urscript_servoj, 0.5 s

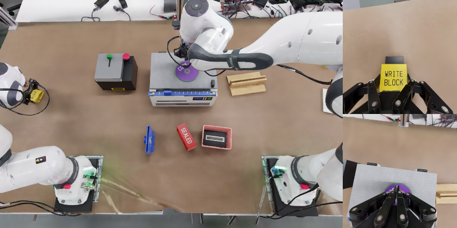R joints 34 29 15 -92 -21 129 51, 524 -26 212, 21 2 -98, 12 -99 0, 2. L joints 17 28 22 -137 31 179 -73, 427 868 12, 9 33 -94, 97 -26 0, 73. Camera -14 35 938, 32 2 -95, 0 -100 -2
servoj([0.5887, 0.4991, 0.2610, -1.6042, -0.3646, 2.2443, 0.8927]) # right
rq_move(249) # right
servoj([0.3007, 0.4912, 0.3845, -2.3863, 0.5495, 3.1232, -1.2723]) # left
rq_move(37) # left

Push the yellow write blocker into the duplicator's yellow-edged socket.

servoj([0.2551, 0.3959, 0.4093, -2.4316, 0.5701, 3.0777, -1.2550]) # left
rq_move(159) # left
